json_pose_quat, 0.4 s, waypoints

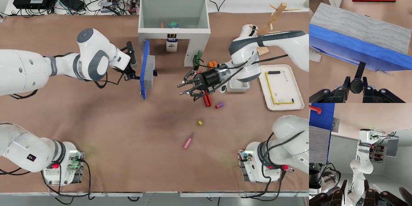R 267 -95 276, -35 93 -8, -91 -36 -18, 30. L 381 141 210, 8 -38 -92, -97 -23 2, 23. Camera -89 21 1043, 35 1 -94, 0 -100 -1
{"right": {"position": [0.267, -0.095, 0.276], "rotation": [0.434, -0.641, 0.361, 0.519], "gripper": 0.030}, "left": {"position": [0.381, 0.141, 0.210], "rotation": [0.128, 0.771, -0.606, 0.149], "gripper": 0.023}}

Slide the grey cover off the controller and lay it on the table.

{"right": {"position": [0.382, -0.055, 0.212], "rotation": [0.528, -0.472, 0.527, 0.469]}, "left": {"position": [0.380, 0.139, 0.211], "rotation": [0.118, 0.774, -0.604, 0.147], "gripper": 0.000}}
